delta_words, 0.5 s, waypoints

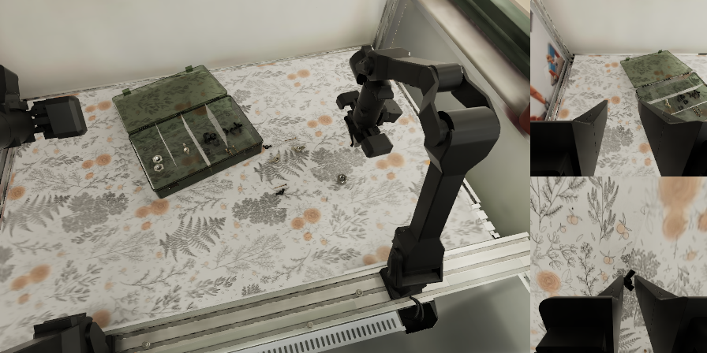R 228 671 531, -1 100 1, 29 1 -96, 10. L -392 434 392, -16 67 73, 98 1 21, 35. Camera 716, 0 84 54, 100 0 0

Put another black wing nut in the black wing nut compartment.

R left 153 up 26 away 75 tipaway 9 ccw 8 tipleft 4 close 10 L right 0 tipaway 0 close 1
